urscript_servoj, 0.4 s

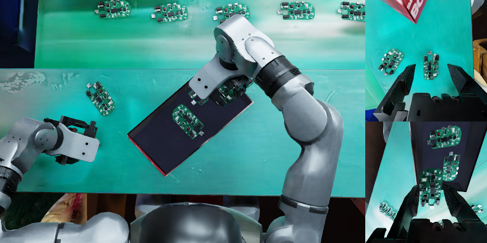R joints -105 -32 105 35 35 -3 87, 282 -73 108, -33 -3 -94, 74 62 -28, 43. L joints -58 105 -83 -10 -14 -15 -56, 166 255 52, -7 -23 -97, -96 28 0, 65. Camera 154 -2 849, 8 4 -100, 0 -100 -4
servoj([-1.8368, -0.5646, 1.8383, 0.6071, 0.6141, -0.0500, 1.5162]) # right
rq_move(122) # right
servoj([-1.0209, 1.8257, -1.4413, -0.1830, -0.2512, -0.2688, -0.9688]) # left
rq_move(54) # left

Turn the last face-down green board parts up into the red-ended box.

servoj([-1.8526, -0.5470, 1.8370, 0.4231, 0.6372, 0.1138, 1.4027]) # right
rq_move(154) # right
servoj([-0.9539, 1.7483, -1.4861, -0.0502, -0.1948, -0.3204, -0.8824]) # left
rq_move(52) # left
